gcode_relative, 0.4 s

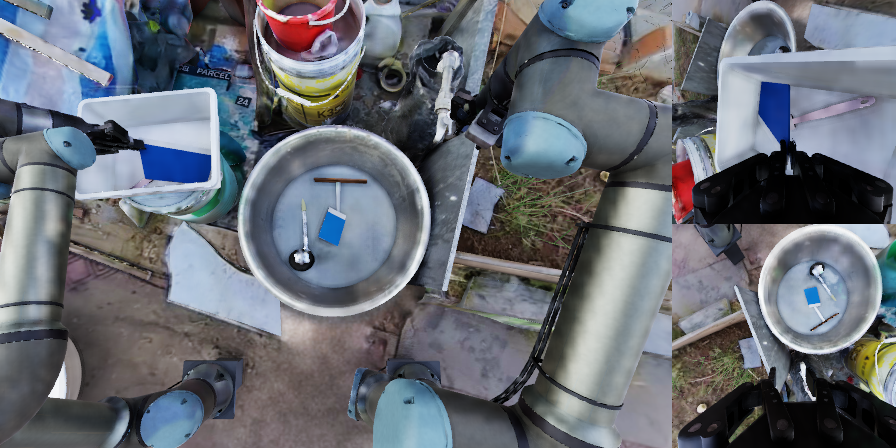R 600 -340 641, 7 -5 -100, 57 82 0, 46. L 657 430 476, 16 -55 -82, -23 79 -57, 7. Camera 314 -74 1202, 19 0 -98, 0 -100 0

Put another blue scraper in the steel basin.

T1 G91 G1 X0.0 Y0.0 Z0.0 A0.0 B0.0 C0.0 S45.5
T2 G91 G1 X10.3 Y-34.7 Z58.2 A-0.8 B-0.3 C0.1 S0.0
